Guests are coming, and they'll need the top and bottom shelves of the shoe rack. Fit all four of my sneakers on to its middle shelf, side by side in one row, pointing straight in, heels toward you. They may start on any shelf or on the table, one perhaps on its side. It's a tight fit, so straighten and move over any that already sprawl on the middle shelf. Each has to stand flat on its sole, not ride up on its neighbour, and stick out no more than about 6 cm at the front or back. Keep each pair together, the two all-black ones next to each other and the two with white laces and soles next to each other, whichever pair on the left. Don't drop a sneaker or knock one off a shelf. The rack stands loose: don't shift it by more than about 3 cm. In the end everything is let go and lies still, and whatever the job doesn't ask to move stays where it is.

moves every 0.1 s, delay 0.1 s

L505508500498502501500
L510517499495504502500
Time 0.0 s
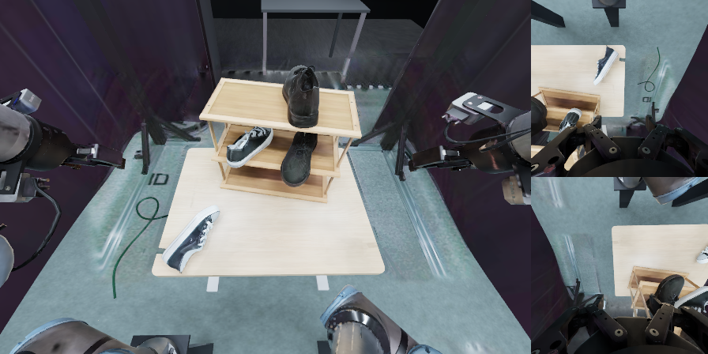C552 R591586326497588547400498498088 L412586325498588548400499499087

L519534499491508504500
L527549498487512506500
L537565497483515508500
L544577497480518509500
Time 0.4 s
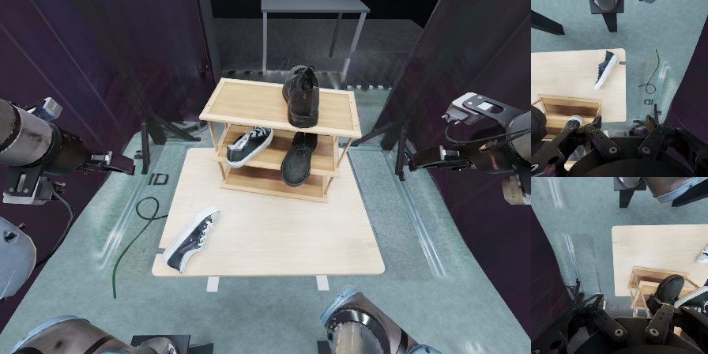C552 R591586326497588547400498498088 L415590325498590544400497503087

L548585496479519509500
L550589496478519509500
L550592495479518509500
L549594495480517508500
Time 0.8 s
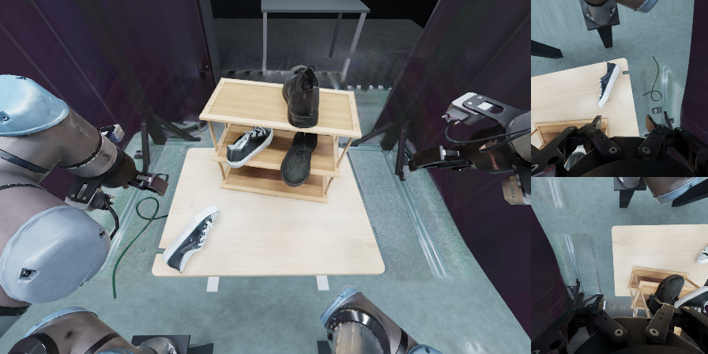C552 R591586326497588547400498498088 L427612324497596526403491521087

L546596496482516507500
L542597496484514506500
L533593498487511505500
L525588498490509504500
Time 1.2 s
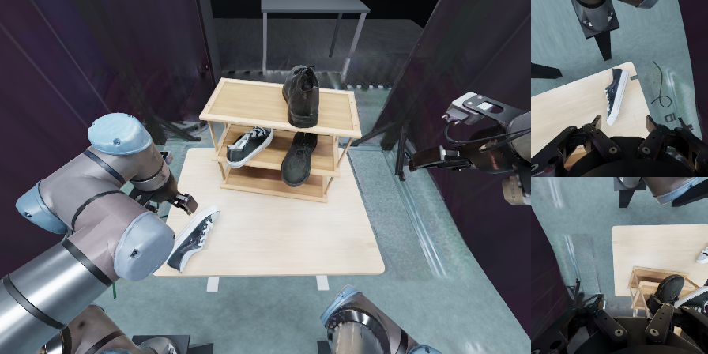C552 R591586326497588547400498498088 L438634324494599512407490535087

L516574499493506502500
L509562500495504501500
L505542500497502501500
L502527500
